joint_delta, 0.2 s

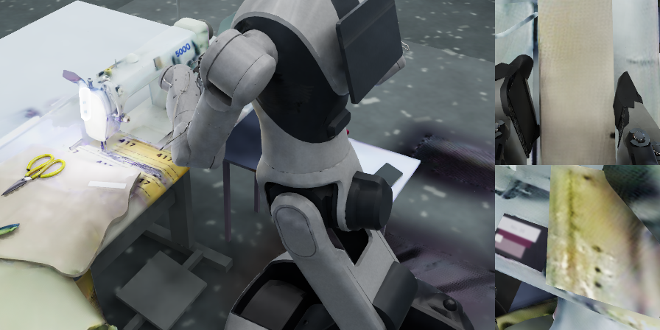R joints -104 -63 137 -113 -34 -46 64, 356 -454 440, 75 30 -59, 39 -92 4, 121. L joints 57 -93 -42 -74 87 -43 -34, 377 -185 319, 13 -74 -66, -98 -2 -18, 49. Camera -577 1152 1353, 41 -67 -62, -85 -52 0

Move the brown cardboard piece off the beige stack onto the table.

L473492538578515523572479
